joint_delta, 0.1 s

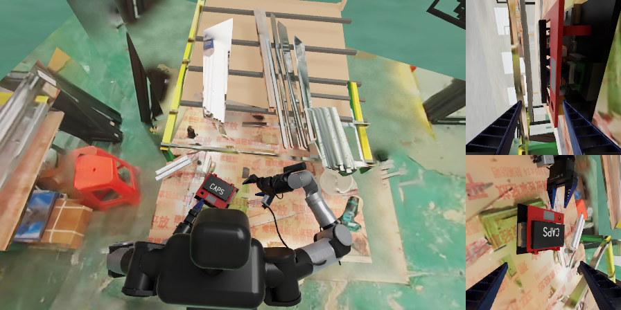R joints -34 -62 25 -99 -105 71 132, 358 -136 226, -6 72 -69, 31 67 67, 103. L joints -9 43 -74 -87 -105 54 41, 318 112 82, 87 -47 -14, -12 7 -99, 60. Camera 10 -49 1379, 42 1 -91, 5 -100 1

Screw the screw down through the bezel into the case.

R500500500500500500500501 L515523496467499508510501
